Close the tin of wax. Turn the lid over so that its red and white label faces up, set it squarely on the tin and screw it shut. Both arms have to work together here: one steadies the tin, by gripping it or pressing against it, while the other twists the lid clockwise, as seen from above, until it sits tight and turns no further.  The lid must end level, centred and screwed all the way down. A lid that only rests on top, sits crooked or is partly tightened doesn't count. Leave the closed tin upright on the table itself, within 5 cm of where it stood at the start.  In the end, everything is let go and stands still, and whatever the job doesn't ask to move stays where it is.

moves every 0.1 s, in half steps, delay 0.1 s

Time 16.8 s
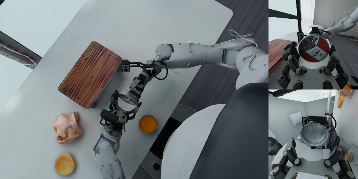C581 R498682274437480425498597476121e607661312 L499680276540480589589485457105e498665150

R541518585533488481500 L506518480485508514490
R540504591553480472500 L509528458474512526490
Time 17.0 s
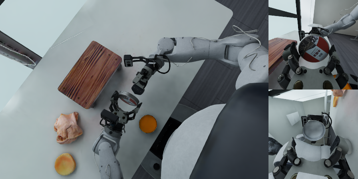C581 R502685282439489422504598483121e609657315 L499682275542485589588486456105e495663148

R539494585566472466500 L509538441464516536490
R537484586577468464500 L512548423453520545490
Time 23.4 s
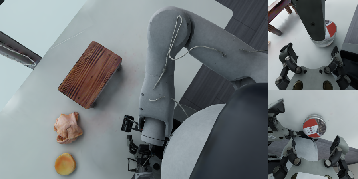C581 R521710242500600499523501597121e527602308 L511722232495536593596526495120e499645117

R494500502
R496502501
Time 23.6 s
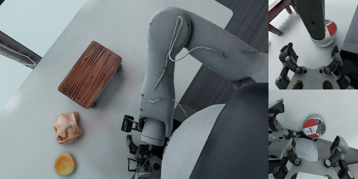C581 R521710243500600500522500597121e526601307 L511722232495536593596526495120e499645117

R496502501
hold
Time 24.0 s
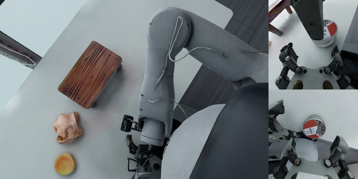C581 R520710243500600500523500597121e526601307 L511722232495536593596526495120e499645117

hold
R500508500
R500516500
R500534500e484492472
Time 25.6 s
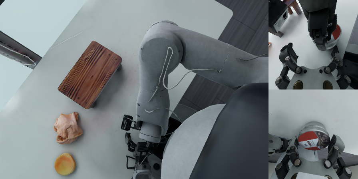C581 R519724243499600499524501597105e521602296 L509722235495536593596526495120e499646118

R503500498500526500475 L495500510
R502500496499542498490 L494500506
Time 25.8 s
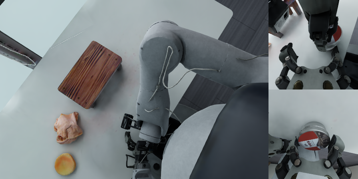C581 R519724243499600500530500595105e521602297 L509722236495536593596526495120e499646118

R503498493497554499490 L495500503
R502500492496564501490 L495500503
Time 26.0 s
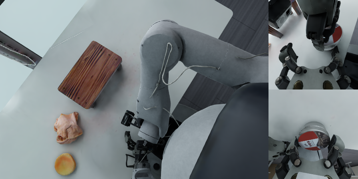C581 R519724244499600501545499589105e522604299 L509722237495536593596526495121e499647119

R503500493497566499490 L495500503
R506500494497564499490 L497498502
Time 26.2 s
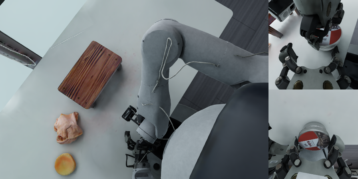C581 R519724244499600501564500577105e523607301 L509722237495536593596526495121e499647119

R505500492497564499490 L497498502
R505500492497564499490 L497500502
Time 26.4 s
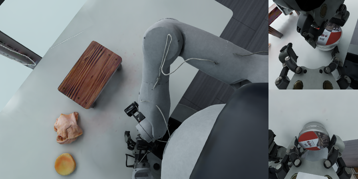C581 R519724244499600501580501560105e524609304 L509722237495536593596526495121e499647119

R505500492497564499490 L496500501
R505500492497566499490e522542526
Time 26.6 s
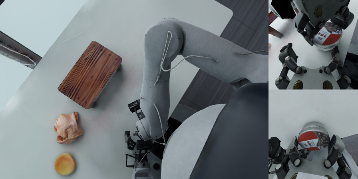C581 R519724244499600501592501540105e526612306 L509722237495536593596526495121e499647119

R505500492497564499490e525546527
R503500491497562499490
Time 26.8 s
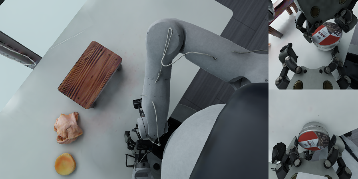C581 R519724244499600501598501518105e528616308 L509722237495536593596526495121e499647119

R503500491497558499490
R503500491497550499490
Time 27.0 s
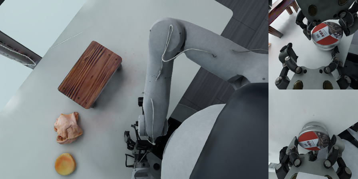C581 R519724244499600501600501496105e530619310 L508722237495536593596526495121e499647119

R503500491498546501490
R502500492498542501490e525542512
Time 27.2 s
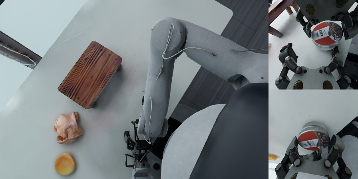C581 R519724244499600501598501479105e532622312 L508722237495536593596526495121e499647119

R502500492497536499490e525542512
R501498490497528499490 L501496502
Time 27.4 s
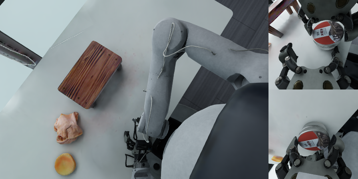C581 R520724244499600502594501466105e534626313 L508722237495536593596526495121e499647119

R498498489498520501490 L504496502
R496498491498510501490 L504496502
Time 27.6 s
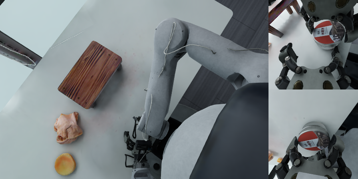C581 R520724244500600502591501459105e536628314 L508722237495537593596526495121e499647119

R496498491 L505496504
R495498492 L505496504
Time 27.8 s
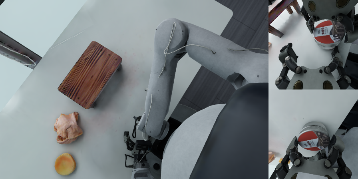C581 R520724244500600502590501457105e536628314 L508722237495537593596526495121e499646119

R495498492 L505496504
R495498492 L505496504
R495498492 L505496504
R495498492 L505496504
R495498492 L505496504
R495498492 L505496504
R495498492 L505496504
R495498492 L505496504
R495498492 L505496504
R495498492 L505496504
R495498492 L503496505
R495498492497506502490 L503496505
R495498492497512502490 L503496505
R495498492498516501490 L505496504
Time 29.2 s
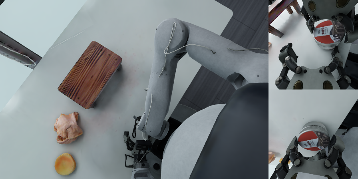C581 R520724244500600502589501455105e536629314 L508722237495537593596527495121e499646119

R495498492498518501490 L508496495
R495498492498522501490 L512496485
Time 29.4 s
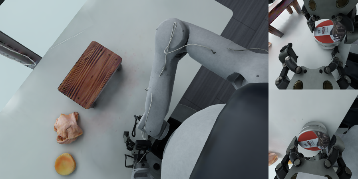C581 R520724244500600502587501451105e537629314 L507722236495537593596527495121e499646118

R495498492498522501490e513520501 L516488466
R498498497500522500490e514520503 L519484452
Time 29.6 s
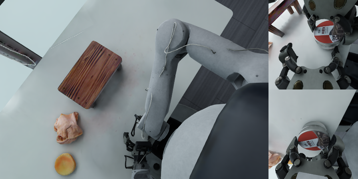C581 R520724243499600501583501445105e537631314 L508721235494535593596527496121e498645117

R501500502500518500490 L514474434
R499500503502514499490 L511460429
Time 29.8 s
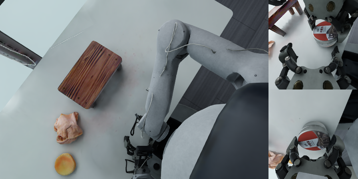C581 R520724242499600500579501439105e539633315 L508719230494535593596527496121e498641115

R501498502502508499517 L505452427
R500498500502504499517 L502448430
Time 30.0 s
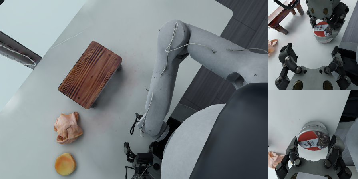C581 R519724242499600500577501437106e539633315 L508714223494535593596527496121e496634111

R500492500502502499514 L503460446
R501486502 L505472461
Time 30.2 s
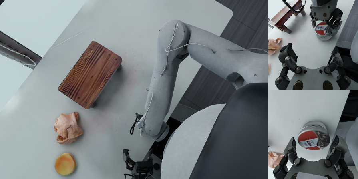C581 R519724242499600500577501436119e539633315 L507709217494535593596527496121e493627108

R501464502 L507486478
R499446503 L508496487
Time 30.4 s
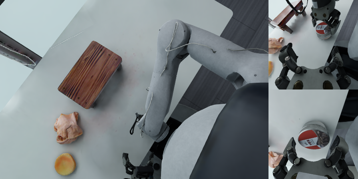C581 R520722242500600501577501436120e539633315 L507707214494535593596527496121e492623107

R501434516 L508500495
R504430531 L507500496
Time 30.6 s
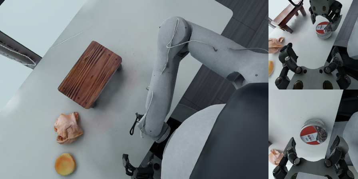C581 R520716243500600500577501436120e539630317 L507706214494536593596527495121e492622107

R510436556 L507500496
R514444572 L507500496
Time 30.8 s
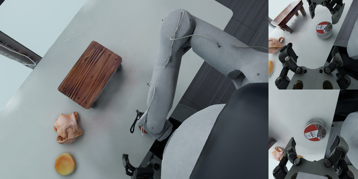C581 R520710246500600500577501436120e541626320 L507706214494536593596527495121e492622107

R515454578 L507502496
R514460577 L505502497
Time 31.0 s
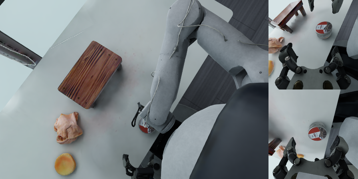C581 R522705253499600500577501437120e546622326 L508706213495536593596527495121e492622107

R511472557
R507480541
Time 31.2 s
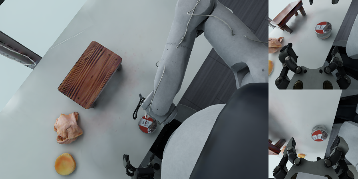C581 R523702260499600500577501437120e552618331 L508706213495536593596526495121e492622107

R506488520
R503494508
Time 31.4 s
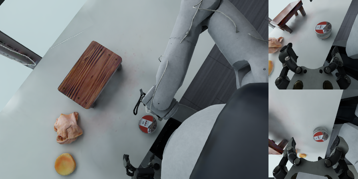C581 R523700263499600501577501436120e555617333 L508706213495536593596526495121e492622107

R503496501
R503498501
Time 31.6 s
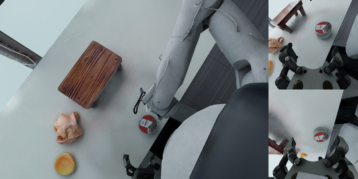C581 R523700263499600501577501436120e555616333 L508706213495536593596526495121e492622107

R503498501
R503498501
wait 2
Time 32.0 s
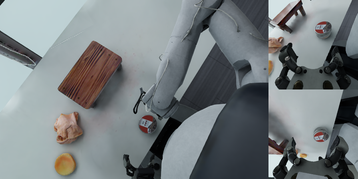C581 R524700263499600501577501436120e555616333 L508707213495536593596526495121e492622107

hold
hold
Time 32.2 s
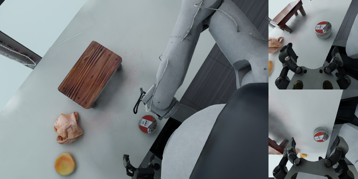C581 R524700263499600501577501436120e555616333 L508707213495536593596526495121e492622107

hold
hold
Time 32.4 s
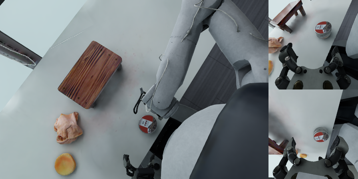C581 R524700263499600501577501436120e555616333 L508707213495536593596526495121e492622107

hold
hold
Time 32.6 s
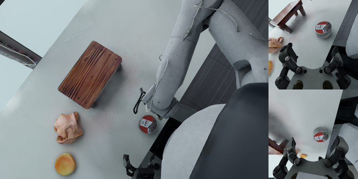C581 R524700263499600501577501436120e555616333 L508707213495536593596526495121e492622107

hold
hold
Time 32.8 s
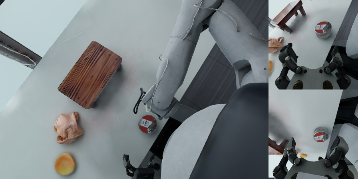C581 R524700263499600501577501436120e555616333 L508707213495536593596526495121e492622107

hold
hold
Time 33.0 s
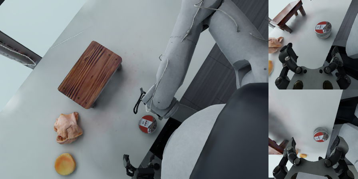C581 R524700263499600501577501436120e555616333 L508707213495536593596526495121e492622107

hold
hold
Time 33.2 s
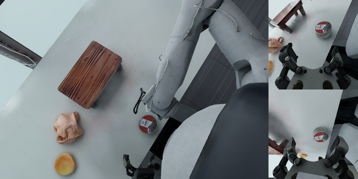C581 R524700263500600501577501436120e555616333 L508707213495536593596526495121e492622107

done
